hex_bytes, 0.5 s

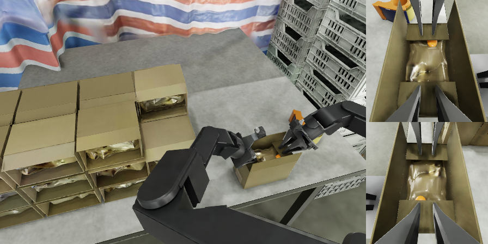R 343 673 504, -69 70 -18, -26 -2 96, 20. L 229 674 473, 70 69 18, 25 1 -97, 22. Camera 800, -1 73 69, 100 1 0

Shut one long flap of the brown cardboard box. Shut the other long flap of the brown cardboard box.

A759FA5B3832807802EE1A92A1F5AB8158087F4ECC
